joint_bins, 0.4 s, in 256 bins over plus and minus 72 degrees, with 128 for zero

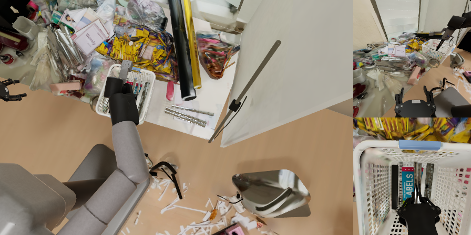R joints 74 4 -94 -53 131 55 -50, 517 28 46, 15 7 -99, 40 -92 0, 14. L joints 44 17 -57 -118 -13 25 -69, 266 424 150, 75 -33 -57, -39 -92 1, 70. Camera 358 -348 1064, 19 13 -97, 55 -83 -1

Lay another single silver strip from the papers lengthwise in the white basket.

127 125 127 133 126 129 131 0 128 128 128 128 128 128 128 255
